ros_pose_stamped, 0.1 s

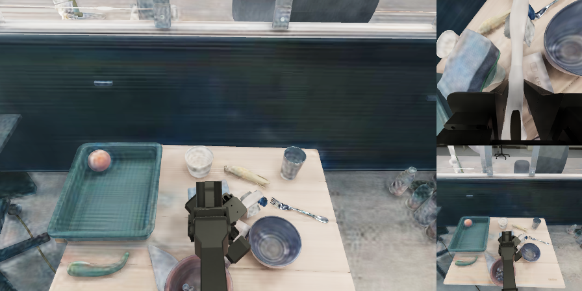R 516 -26 88, 50 -19 -84, -71 -64 -28, 20. Camera 135 12 828, 67 -4 -74, -3 -100 2
pose: {position: {x: 0.5164, y: -0.0257, z: 0.0879}, orientation: {x: -0.863, y: 0.421, z: -0.278, w: 0.027}}
gripper: {position: 0.0203}

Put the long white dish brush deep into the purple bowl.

pose: {position: {x: 0.5031, y: -0.0399, z: 0.1216}, orientation: {x: -0.874, y: 0.396, z: -0.283, w: 0.010}}
gripper: {position: 0.0000}
